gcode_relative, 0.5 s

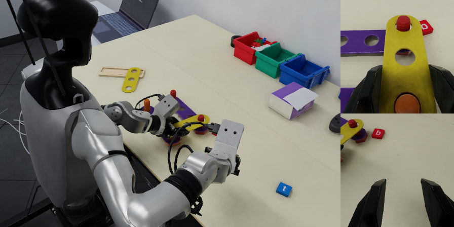R 273 -238 117, 71 40 -58, 47 -88 -4, 40. L 312 -25 44, 86 -11 -50, -13 -99 0, 51. Camera -188 -595 708, 49 61 -63, 78 -63 0

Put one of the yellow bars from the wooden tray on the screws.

T1 G91 G1 X0.0 Y0.0 Z0.0 A0.0 B0.0 C0.0 S38.6
T2 G91 G1 X-1.3 Y0.3 Z-11.5 A0.0 B0.0 C0.0 S10.2
